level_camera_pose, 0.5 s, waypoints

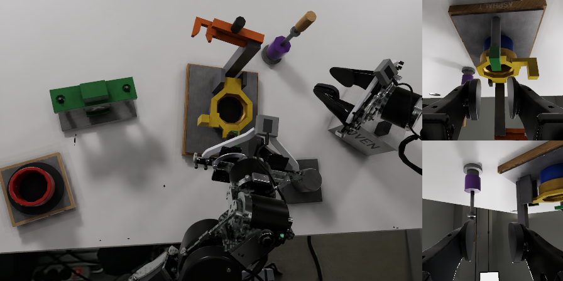R 355 559 222, -62 53 58, -69 -1 -72, 45. L 198 571 110, 11 74 66, -99 3 14, 32. Camera 707, 24 95 18, 97 -25 0
R589640306438553558431499428045 L550643278511574566401503514032

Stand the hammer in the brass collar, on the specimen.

R582629329439544566427501432045 L532640279545559566417502555045
